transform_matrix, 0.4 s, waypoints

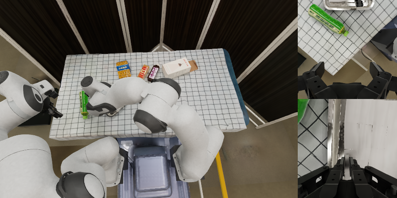R 367 285 66, 0 -2 -100, 75 -67 2, 9. L 248 470 315, 1 -2 -100, -73 -69 1, 85. Camera -46 -17 1076, 40 -1 -92, -5 -100 -2
right matrix: 0.667 0.745 0.005 0.367 0.745 -0.667 -0.018 0.285 -0.010 0.015 -1.000 0.066; gripper: 0.009
left matrix: 0.686 -0.727 0.006 0.248 -0.727 -0.686 -0.017 0.470 0.016 0.007 -1.000 0.315; gripper: 0.085

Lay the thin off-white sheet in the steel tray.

right matrix: 0.673 0.740 0.007 0.362 0.740 -0.673 0.008 0.303 0.011 0.000 -1.000 0.044; gripper: 0.000
left matrix: 0.688 -0.726 0.005 0.248 -0.726 -0.688 -0.016 0.470 0.015 0.007 -1.000 0.315
